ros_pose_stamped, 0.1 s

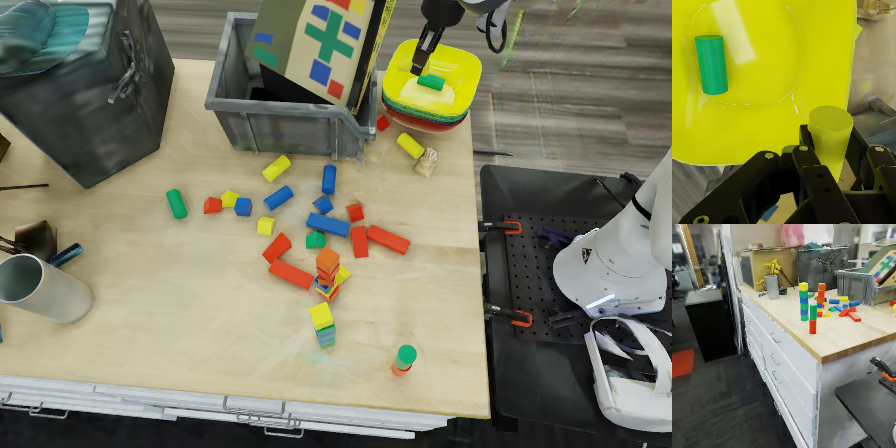R 395 -330 192, 17 3 -99, 33 94 9, 29. Camera 508 364 824, 4 -45 -89, -100 -8 0
pose: {position: {x: 0.3949, y: -0.3298, z: 0.1921}, orientation: {x: 0.172, y: 0.982, z: 0.030, w: 0.079}}
gripper: {position: 0.0288}

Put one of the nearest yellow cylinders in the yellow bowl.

pose: {position: {x: 0.3774, y: -0.3361, z: 0.1602}, orientation: {x: 0.155, y: 0.982, z: 0.051, w: 0.091}}
gripper: {position: 0.0000}
